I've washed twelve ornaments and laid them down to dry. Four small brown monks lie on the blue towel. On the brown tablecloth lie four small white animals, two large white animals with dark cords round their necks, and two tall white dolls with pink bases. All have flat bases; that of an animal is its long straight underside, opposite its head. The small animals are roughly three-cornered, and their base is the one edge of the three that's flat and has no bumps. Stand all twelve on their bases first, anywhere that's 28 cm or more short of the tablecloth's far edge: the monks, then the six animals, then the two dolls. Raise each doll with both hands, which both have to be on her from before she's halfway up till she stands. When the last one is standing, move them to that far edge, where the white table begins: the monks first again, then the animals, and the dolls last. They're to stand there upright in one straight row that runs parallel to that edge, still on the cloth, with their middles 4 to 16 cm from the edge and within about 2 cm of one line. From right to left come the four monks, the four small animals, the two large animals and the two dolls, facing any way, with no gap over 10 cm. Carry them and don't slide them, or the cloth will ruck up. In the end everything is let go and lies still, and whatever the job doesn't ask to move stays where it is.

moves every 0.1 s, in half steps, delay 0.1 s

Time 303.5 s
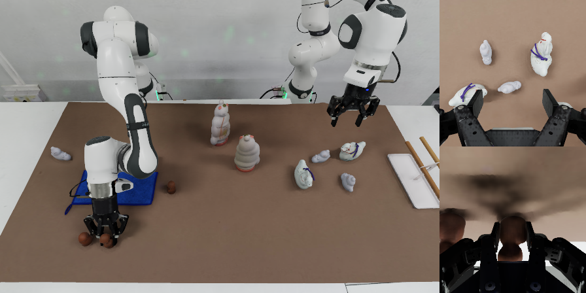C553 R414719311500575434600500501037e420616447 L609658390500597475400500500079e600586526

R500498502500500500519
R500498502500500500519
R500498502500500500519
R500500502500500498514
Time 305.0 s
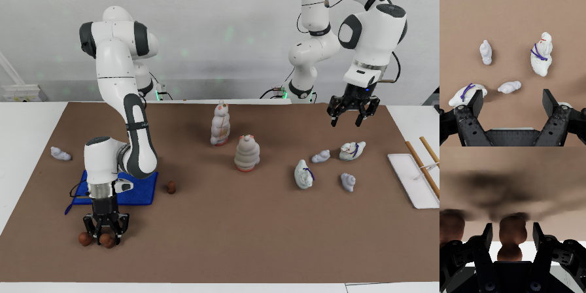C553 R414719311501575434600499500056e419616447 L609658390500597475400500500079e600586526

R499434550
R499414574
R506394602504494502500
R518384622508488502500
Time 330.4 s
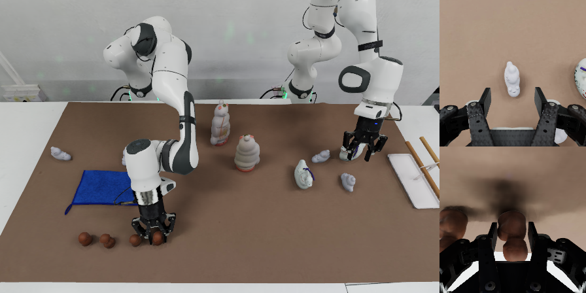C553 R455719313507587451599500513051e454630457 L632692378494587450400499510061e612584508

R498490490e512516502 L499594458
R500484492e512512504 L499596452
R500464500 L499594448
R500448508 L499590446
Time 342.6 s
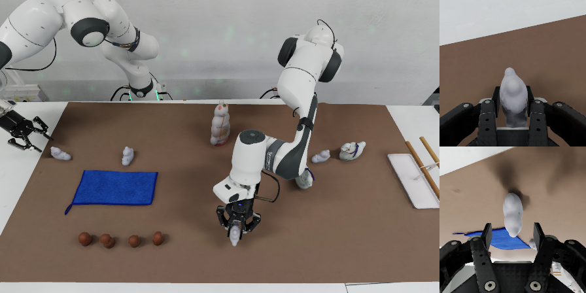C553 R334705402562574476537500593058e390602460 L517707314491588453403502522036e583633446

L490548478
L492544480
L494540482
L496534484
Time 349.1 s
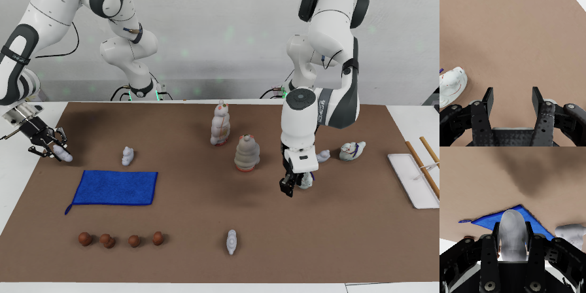C553 R357704388554575462555502583035e400590477 L567688346516596479433495426054e598599470

R520486518504500494490 L502490524
R520486518 L502490524
R520486514 L502490522
R514486508 L502492518
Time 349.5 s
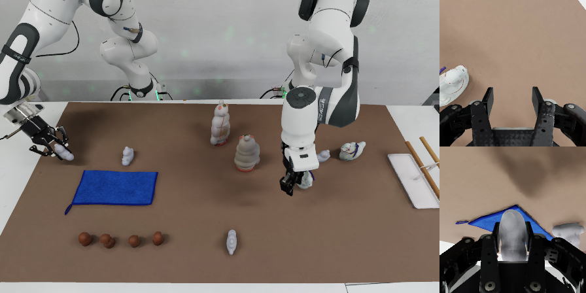C553 R358703389555575464555499583035e399590478 L567688348516596479434495425054e598598471

R508490504 L500496510
R502494500
hold
R498502498 L498504496
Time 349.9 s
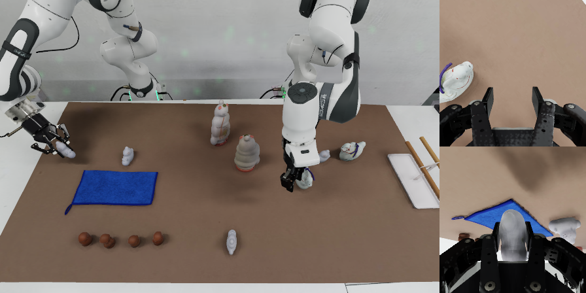C553 R360701390557574463555499583035e398588481 L567686350516597480434495425054e599597473

R496504498 L498502494
R498504498 L498502494
R496504498 L498502494
R496504498 L498502494
R496504498 L498502494
R496504498 L498502494
R496504498 L498502494
R496504498 L498502494
R496504498 L498502494
R496504498 L498500494
R496504498 L498500494
R496504498 L498500494
R496502498
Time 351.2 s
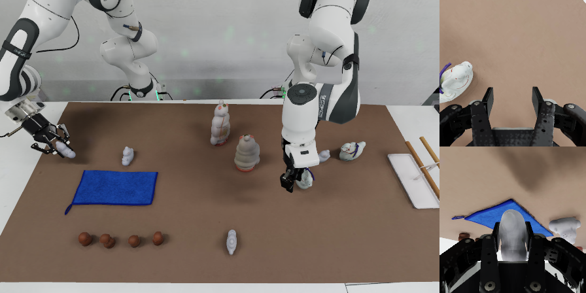C553 R360702390557574463555499583035e398588481 L567687350516597480434495425054e599597472

hold
hold
R528500486498506500490 L520498512502490500504
R556500473498512500490 L536498525502480500500
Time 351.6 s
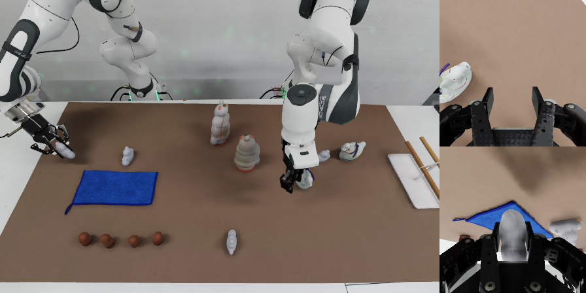C553 R359702390556575464555499583035e399588481 L567687349516597480435495424054e598597472

R583498461498516500490 L551498537504472498500
R583492469496514496490 L545496537504478498500
R590486474492516490490 L549494545504476498500
R590484476490518488490 L553494553502474498500
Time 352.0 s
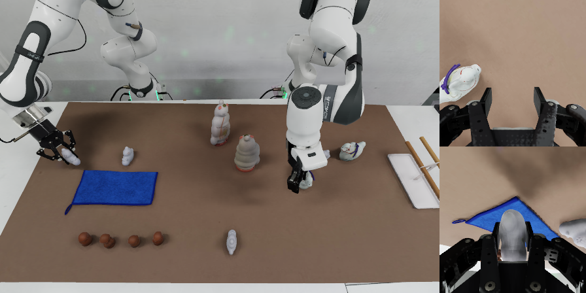C553 R366704384550579463560499580035e400587483 L572688350519597483444497417058e599597472

R598484472490522488490 L561492561502470498500
R586482479488518488490 L551492555502478498500
R590484478490518488490 L553492557502476496500
R592484476490520488490 L557494559502474494500
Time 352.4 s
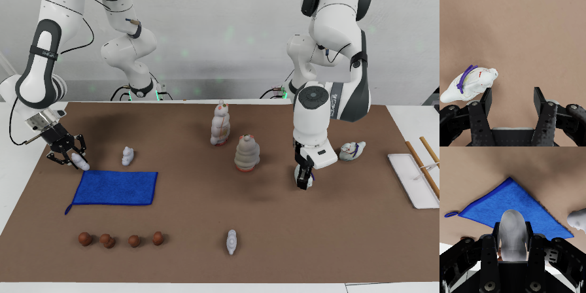C553 R377705379546579459566500575035e399586488 L579688355521597487456498410058e601595474

R599486470490522488490 L565498563502470494500
R582488479492516490490 L555496553500478494500
R582490479494516490490 L559498555500478492500
R582488477494520490490 L563498557500476492500
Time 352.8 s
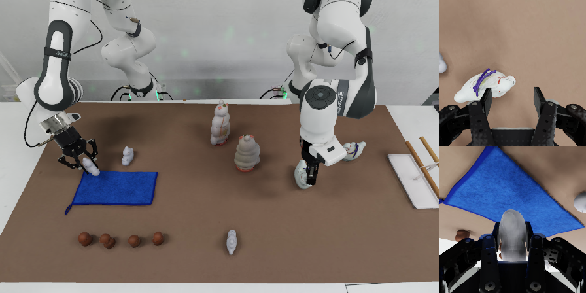C553 R388705373544577454572501570035e400585489 L585688360523597492470500405058e602594477

R590490472494522492490 L569502563500472490500
R574492481496518492490 L559498553498478492500
R576496481496518494490 L561502555498478492500
R574500479498520494490 L565504559498476490500
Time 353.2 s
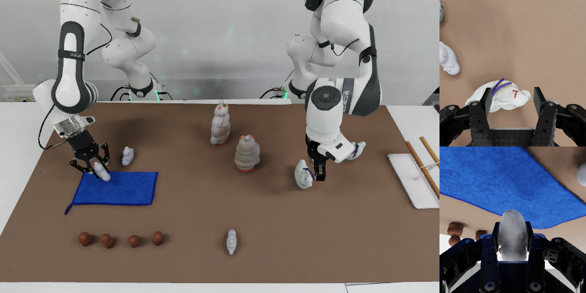C553 R400704368541576449577501564035e403585489 L592690364526596496483501401058e604592479

R578504473498522496490 L573510563498472490500
R562506479500518498490 L561506555500480492500
R562508471500518500490 L563508557498478492500
R563506463500520500490 L567508559498476490500
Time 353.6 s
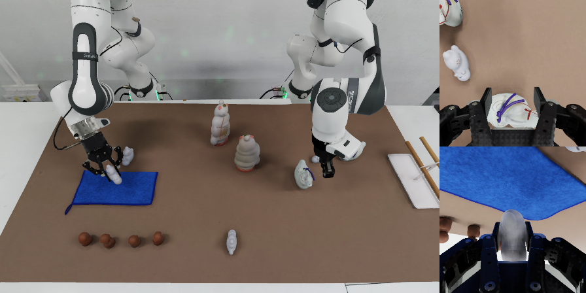C553 R412703364539574446582499557035e407586488 L600692370529596500497501400058e606591481

R571506455500524500490 L573512563498472488500
R557506465500520502490 L559508557498480490500
R559508463500520502490 L541500543498490492500
R563508461500522502490 L523494532498496494500
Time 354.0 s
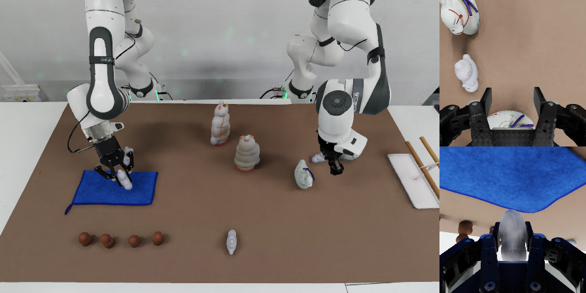C553 R422704359535575443586499551035e415588484 L608695375532595505510501401058e607590483

R571506455498524502490 L516490526
R555504463498520502490 L514490524
R557506463498520502490e552524475 L514492524
R559506459500522502490e552528473 L514492524
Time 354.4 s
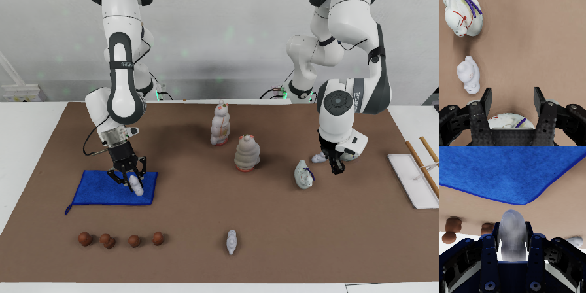C553 R433705354530575440590499544035e423591481 L609695376533594505512501401058e608590483

R567502455498524500490 L510492522
R549500461498520500490 L506492516
R547502459498520500490 L502496508
R549502455498522500490
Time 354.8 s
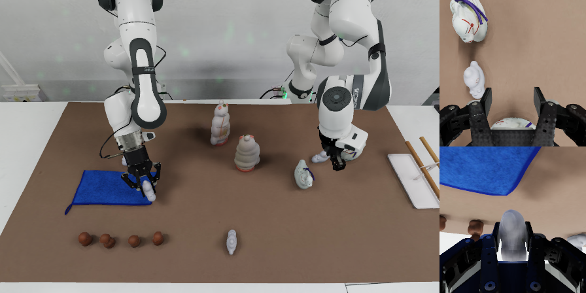C553 R445706350525575439593499537035e431594478 L610694378535594504511500401058e609589486

R561498451498524500490 L500502496
R551496459498518502490 L500504494
R555498459496518504490 L500504492
R559498457496520504490 L500504492
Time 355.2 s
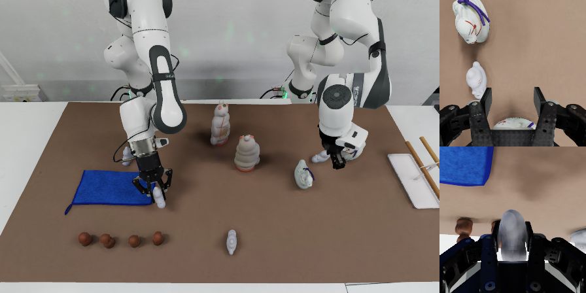C553 R454707344520575437596498528035e438599475 L610693379534594504511500401058e609589487

R567494451496522504490 L500504492
R551492461496518504490 L498504492
R549492451494514506490 L498504492
R545490441494508506490 L498504492
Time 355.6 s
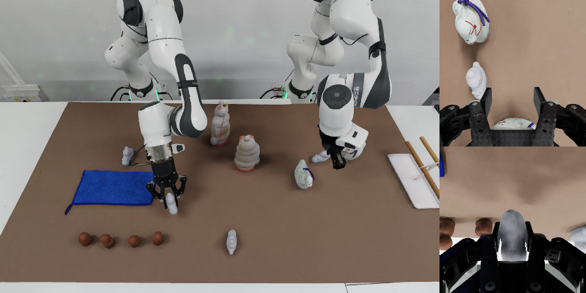C553 R465708340515576437598497520035e447606474 L611693379534594504511500401058e609589487

R553490429494506504490 L500504494
R539488441496504502490 L500502494
R523494428494502502490 L500500494
R509496414 L500498494
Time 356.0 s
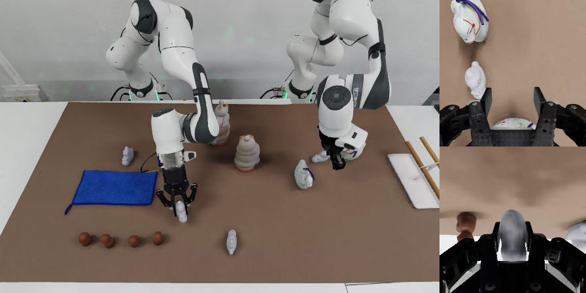C553 R474709332513576436598499518035e455614472 L610694379534594504511500401058e609589487

R502498402 L500498496
R493496414
R489502420
R491506430
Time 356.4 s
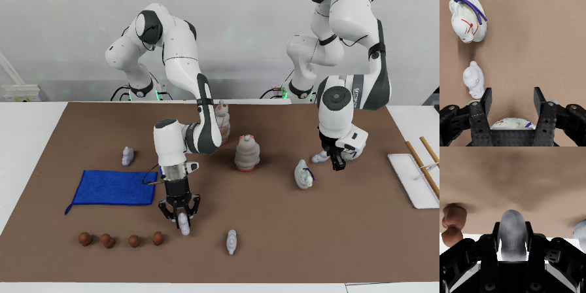C553 R475712323513575436598499519035e458622467 L610694378535594504511500401058e609589486

R495504438
R495502444
R495502458e506538480
R495502470e506530486
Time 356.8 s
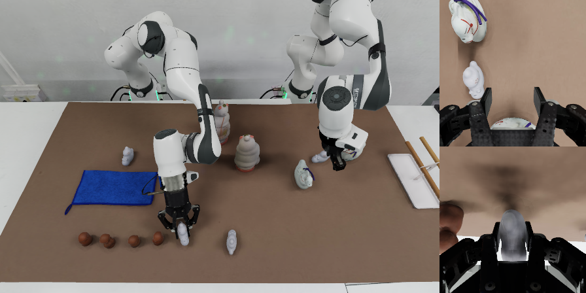C553 R475716316512575436598500519035e459628463 L610694378535594504511500401058e609589486

R494498478
R494494482
R494492482496504496490
R492490484496504496490
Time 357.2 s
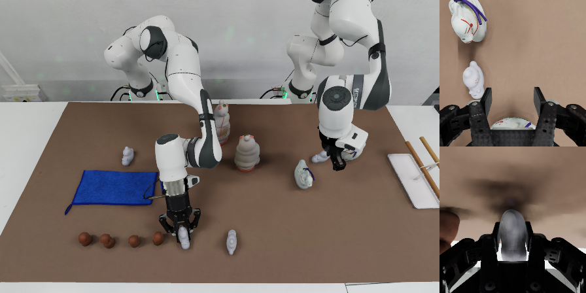C553 R476719315512576436598501519035e460632461 L610694378535594504511500401058e609589486

R490494486
R490498486
R488498486
R488498486
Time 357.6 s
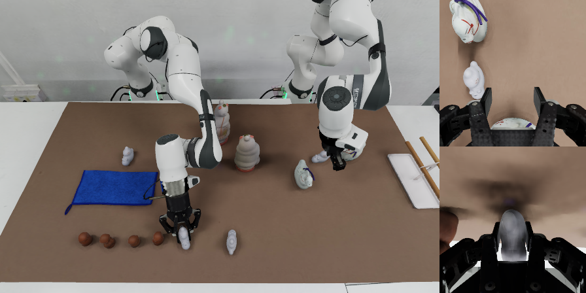C553 R476719314512576436598500519035e460632461 L610694378535594504511500401058e609589486

R488498488
R488498488
R488498488
R488498488
R490498492
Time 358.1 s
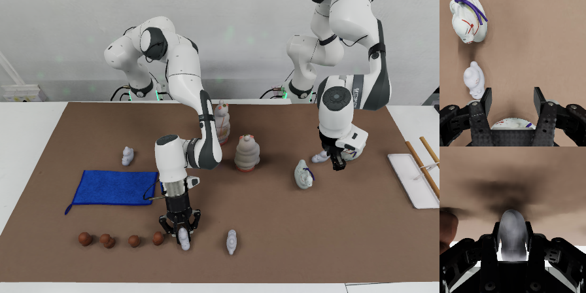C553 R476719314512575435598499518035e460633461 L610694378535594504511500401058e609589486

R492496494
R494498498
R496498500
R496498500
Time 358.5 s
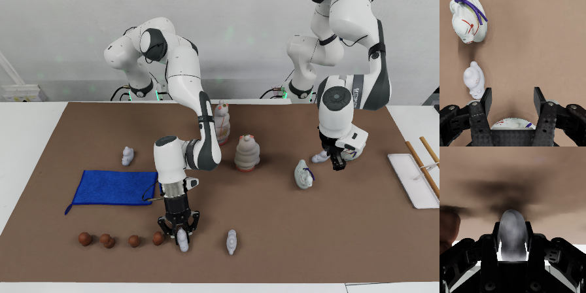C553 R475719313512575435599499517035e460633460 L610694378535594504511500401058e609589486

R496498500
R496498500500500502519 L500516526
R498498500500500502519 L499532550
R500496502500500502519 L499546574
